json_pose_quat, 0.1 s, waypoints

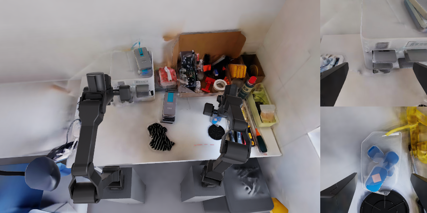R 317 -317 52, 24 -7 -97, -30 -95 0, 70. L 353 214 277, 77 -2 -64, -1 -100 2, 85. Camera -120 -2 940, 50 0 -87, -2 -100 -2
{"right": {"position": [0.317, -0.317, 0.052], "rotation": [0.019, 0.981, -0.150, 0.123], "gripper": 0.070}, "left": {"position": [0.353, 0.214, 0.277], "rotation": [0.012, 0.905, 0.000, 0.425], "gripper": 0.085}}

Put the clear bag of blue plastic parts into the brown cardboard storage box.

{"right": {"position": [0.320, -0.318, 0.028], "rotation": [0.020, 0.981, -0.150, 0.123], "gripper": 0.073}, "left": {"rotation": [0.012, 0.905, -0.001, 0.425]}}
